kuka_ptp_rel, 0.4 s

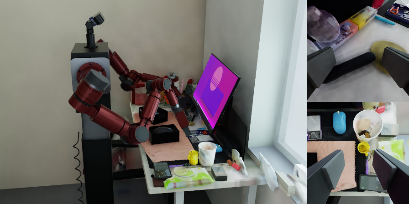R joints 142 -95 53 93 15 -118 -138, 459 -297 175, 40 0 -91, 1 -100 0, 45. L joints -126 -87 128 -55 -46 41 32, 634 227 29, 47 -55 -69, -76 -65 0, 74. Camera 79 -1767 882, 13 93 -34, 99 -14 0

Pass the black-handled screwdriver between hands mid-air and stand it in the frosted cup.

R: GRIP(44.5)
L: PTP_REL {A1 -0.90, A2 0.74, A3 1.13, A4 -0.58, A5 0.74, A6 3.43, A7 -1.24}
L: GRIP(73.6)
